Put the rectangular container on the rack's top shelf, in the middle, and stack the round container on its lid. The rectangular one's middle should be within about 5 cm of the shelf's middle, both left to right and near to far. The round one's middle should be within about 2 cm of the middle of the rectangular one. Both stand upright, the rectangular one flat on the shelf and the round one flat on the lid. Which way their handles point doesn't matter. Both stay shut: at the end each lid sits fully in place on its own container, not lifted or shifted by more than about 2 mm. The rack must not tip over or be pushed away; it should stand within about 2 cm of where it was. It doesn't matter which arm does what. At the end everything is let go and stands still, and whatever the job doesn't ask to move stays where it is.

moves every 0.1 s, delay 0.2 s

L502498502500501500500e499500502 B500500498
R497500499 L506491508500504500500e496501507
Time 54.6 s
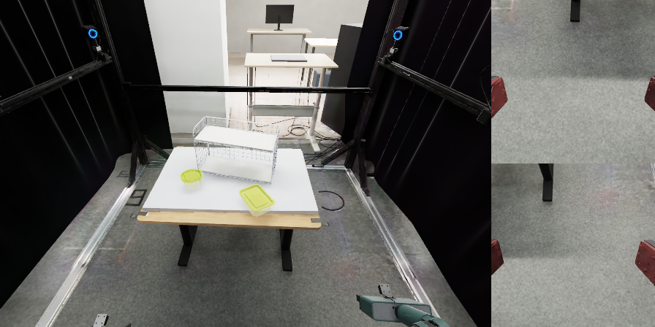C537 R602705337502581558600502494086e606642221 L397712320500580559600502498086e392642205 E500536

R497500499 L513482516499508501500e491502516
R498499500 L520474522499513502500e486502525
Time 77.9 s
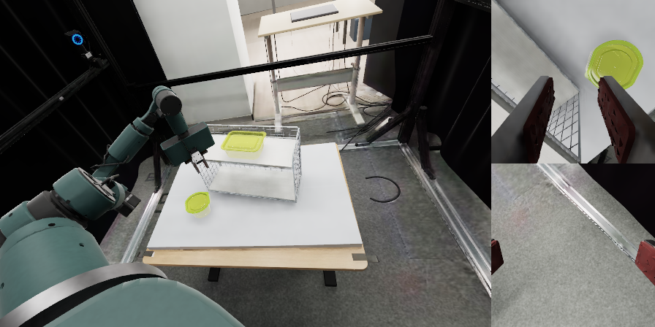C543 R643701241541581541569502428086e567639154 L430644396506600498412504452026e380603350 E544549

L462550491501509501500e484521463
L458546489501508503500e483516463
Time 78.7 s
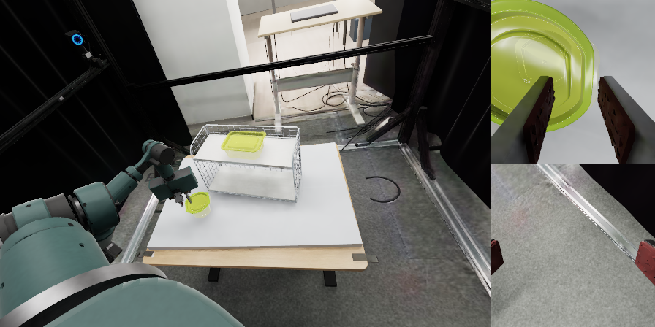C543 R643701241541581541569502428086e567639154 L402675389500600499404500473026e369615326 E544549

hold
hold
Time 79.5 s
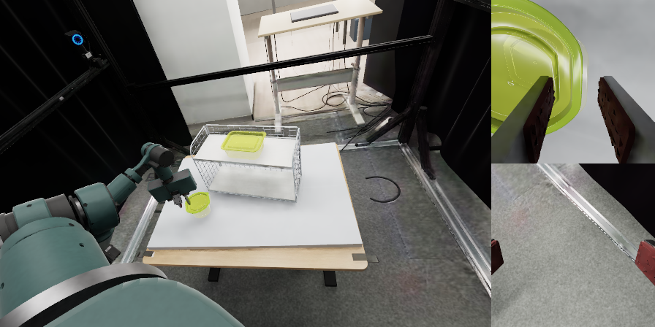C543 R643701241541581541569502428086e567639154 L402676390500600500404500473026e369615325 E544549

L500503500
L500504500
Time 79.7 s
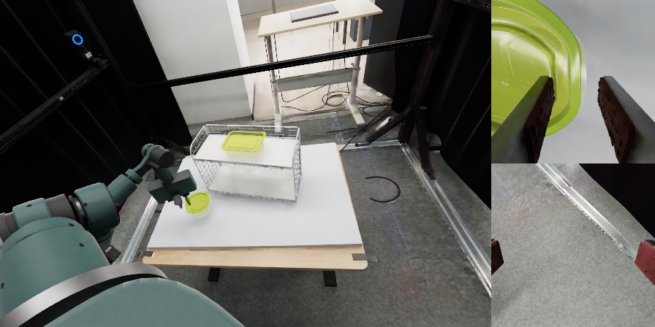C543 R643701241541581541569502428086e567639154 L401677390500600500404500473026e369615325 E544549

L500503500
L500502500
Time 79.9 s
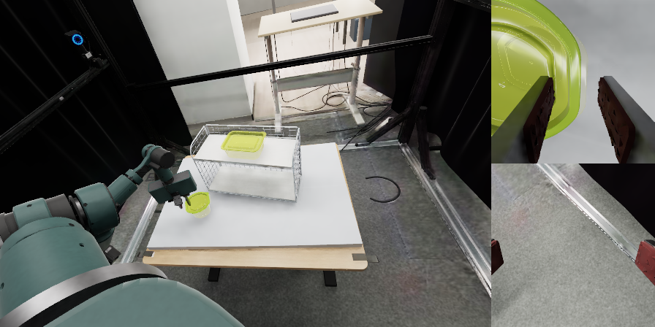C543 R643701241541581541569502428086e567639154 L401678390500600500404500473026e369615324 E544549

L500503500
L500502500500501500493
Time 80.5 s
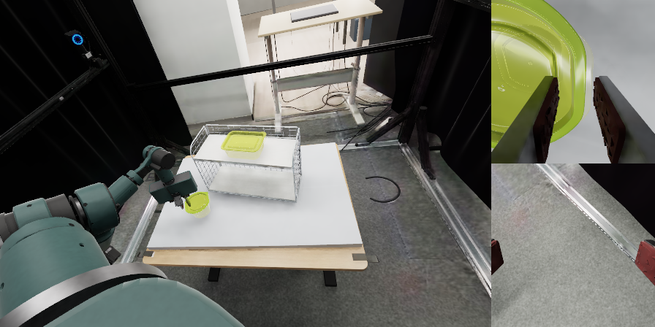C543 R643701241541581541569502428086e567639154 L402679390500600500403500474018e369615324 E544549

L500500500500500500491
L500500500500500500494
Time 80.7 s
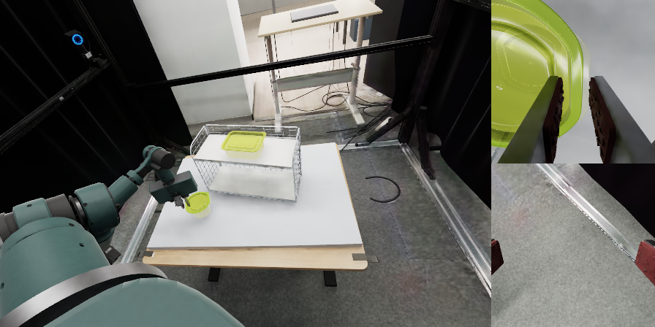C543 R643701241541581541569502428086e567639154 L402679390500600500403500474015e369615324 E544549

hold
L500498500
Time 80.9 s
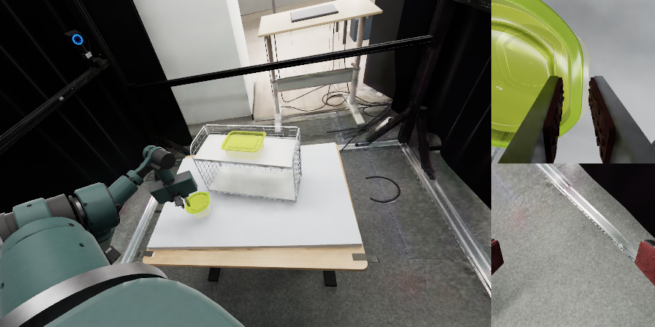C543 R643701241541581541569502428086e567639154 L402679390500600500403500474015e369615324 E544549

L500496500
L500492500
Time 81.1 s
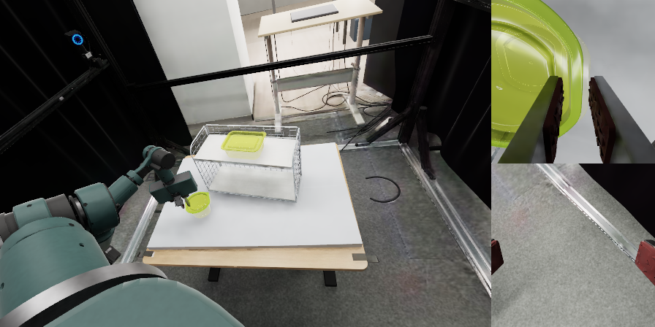C543 R643701241541581541569502428086e567639154 L402679390500600500403500474015e369615324 E544549

L500489500
L500493500
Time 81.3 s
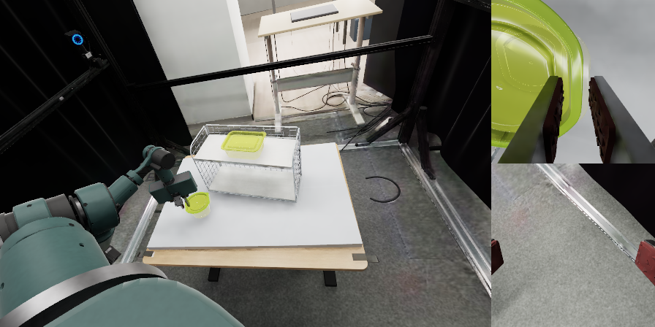C543 R643701241541581541569502428086e567639154 L401678390499600500403499474015e369615325 E544549

hold
hold
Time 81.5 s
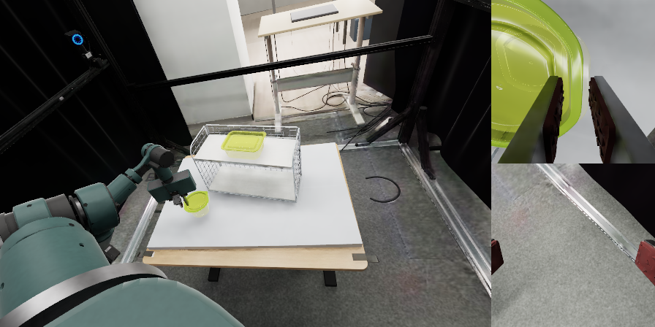C543 R643701241541581541569502428086e567639154 L401676390499600500403499474015e369615325 E544549

hold
L506494501500499499490e502499504
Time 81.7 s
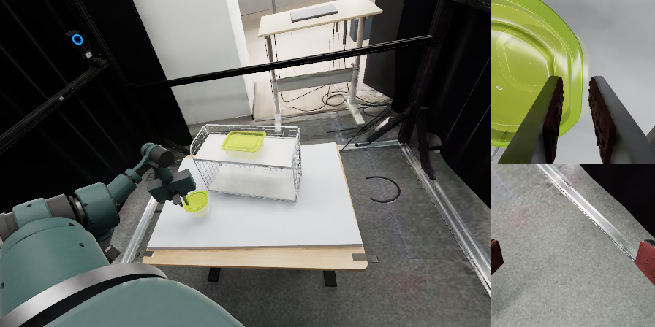C543 R643701241541581541569502428086e567639154 L401676390499600500403499474015e369615325 E544549

L521480502499498497490e506498513
L537460503498498494490e511495524
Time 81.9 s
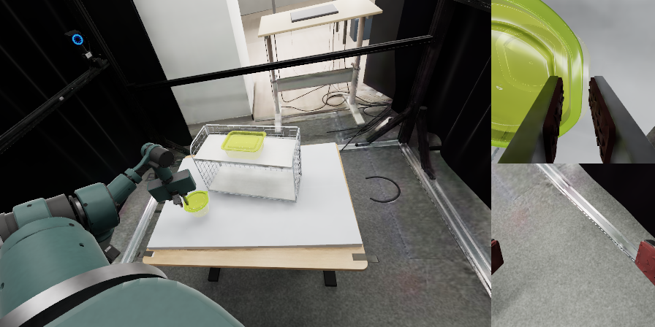C543 R643701241541581541569502428086e567639154 L402675389500600500404500474015e369614326 E544549

L547442502497499493490e515490533
L547428497497500494490e518485539
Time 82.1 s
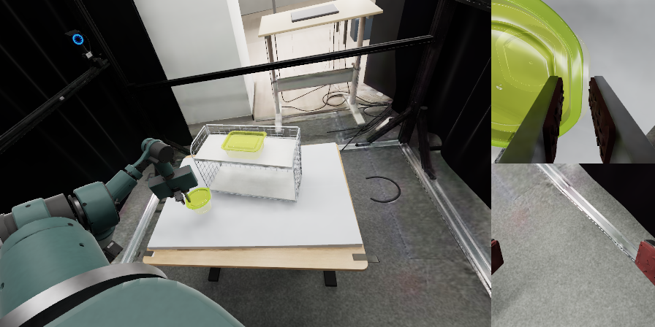C543 R643701241541581541569502428086e567639154 L407670390502600499404502472015e370614329 E544549

L539421491498501496490e518481540
L526420486499502499490e517476539
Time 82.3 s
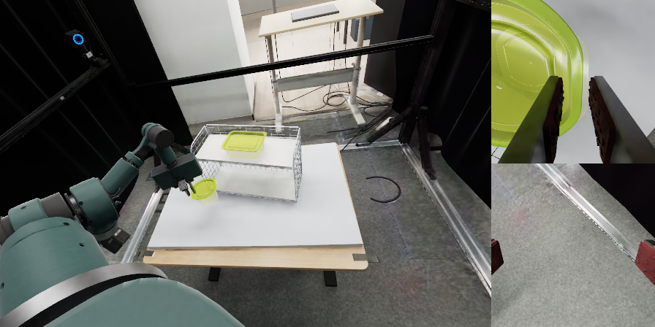C543 R643701241541581541569502428086e567639154 L417656389507600496405506470015e374611336 E544549

L513423484501503502490e515472536
L500432484503503505490e513472531
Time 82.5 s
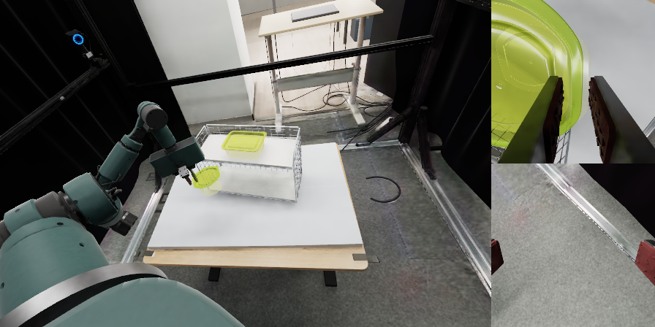C543 R643701240541581541569502428086e567639154 L426635386509599494405507471015e378605346 E544549

L492445486505502506490e509474524
L490459491505502506490e506479517
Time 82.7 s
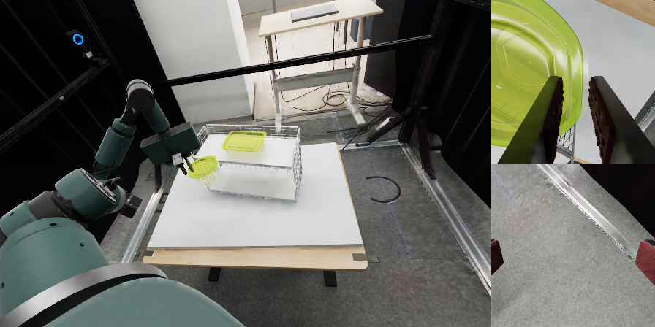C543 R643701241541581541569502428086e567639154 L426620382505600495404504473015e381600353 E544549

L492475495504501504490e504486510
L497491499e501496503
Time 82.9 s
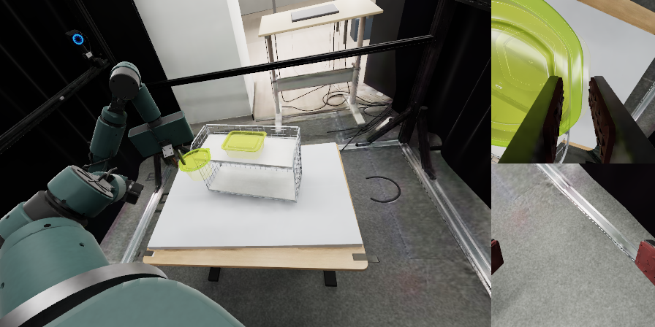C543 R643701241541581541569502428086e567639154 L424613380502600498404501473015e382596356 E544549

hold
hold
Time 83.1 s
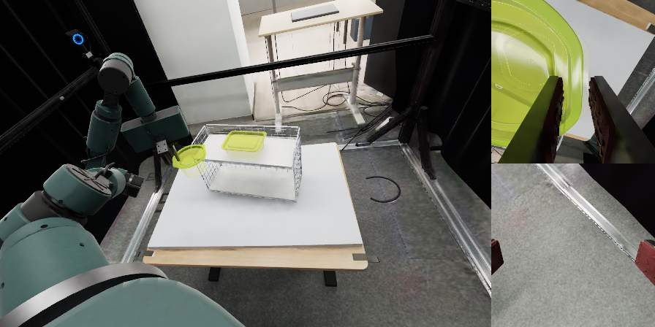C543 R643701241541581541569502428086e567639154 L423609379499600501403499474015e383594358 E544549

hold
hold
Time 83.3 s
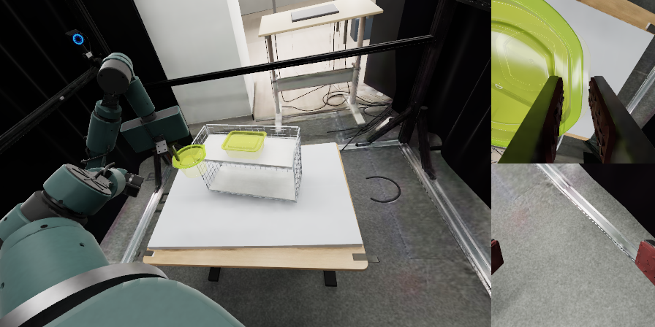C543 R643701241541581541569502428086e567639154 L423609379499600501403499474015e383594358 E544549

L503500502499500499490e502499502
L514501510497500498490e508498506
L526503520496500496490e515495511
L536504528496499495490e520492515
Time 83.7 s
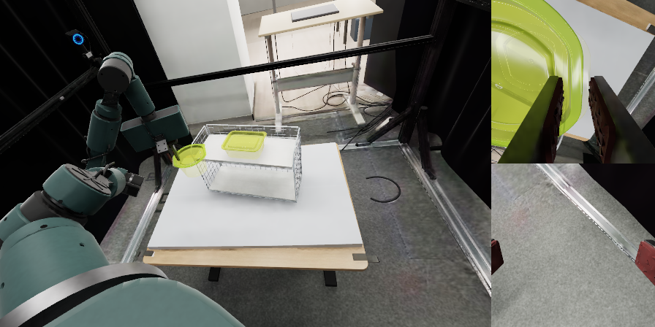C543 R643701241541581541569502428086e567639154 L424609380500600499404500474015e384593359 E544549

L543505533496499496490e526488518
L546506538498500497490e530484520
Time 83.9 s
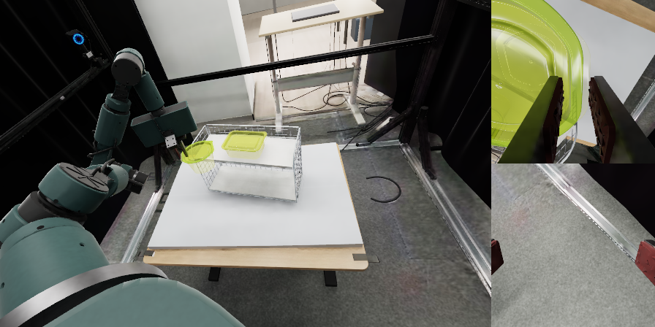C543 R643701240541581541569502428086e567639154 L433610386504600494404502473015e389591362 E544549

L544505541e530480519
L539506541502500502490e530477519
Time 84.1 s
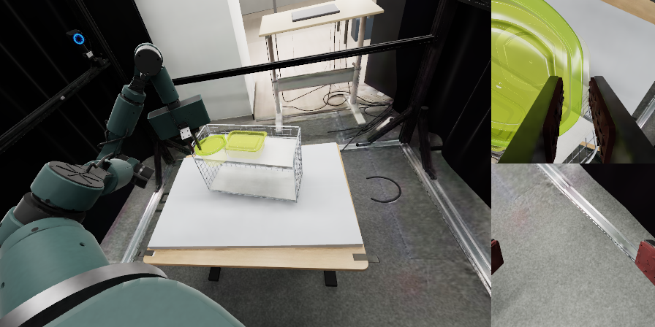C543 R643701240541581541569502428086e566639153 L440611392506600492404504473015e393589365 E544549

L534503539504500504490e529476516
L526501534505500505490e525477513
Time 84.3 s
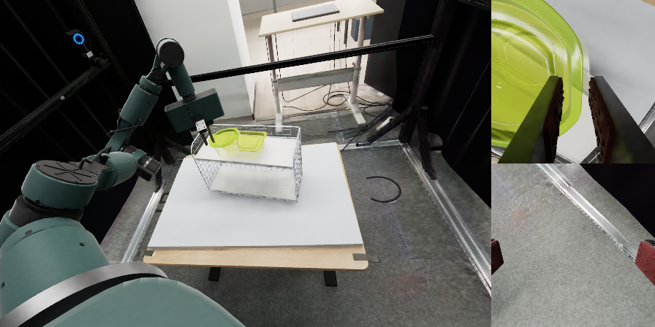C543 R643701240541581541569502428086e566639153 L449613401506600493404504473015e400585369 E544549

L517499528505501504490e518482509
L508498517504501502490e510489505
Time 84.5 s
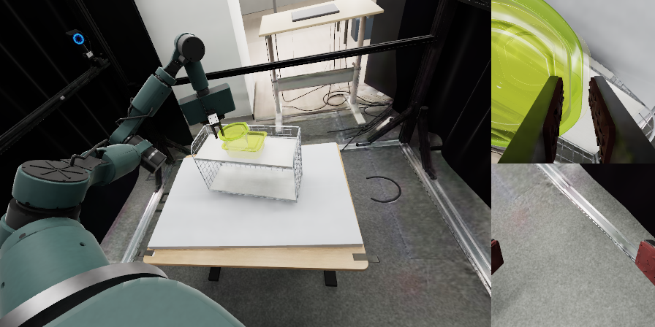C543 R643701240541581541569502428086e566639153 L457614411501600497404500473015e407579373 E544549

L503498506e503496502
hold
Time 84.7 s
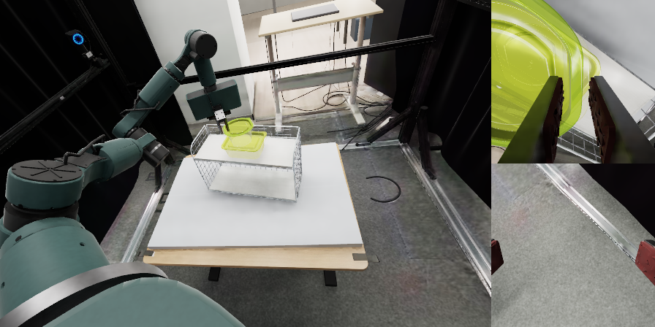C543 R643701240541581541569502428086e566639153 L459614415499600499404499473015e409577374 E544549

hold
hold
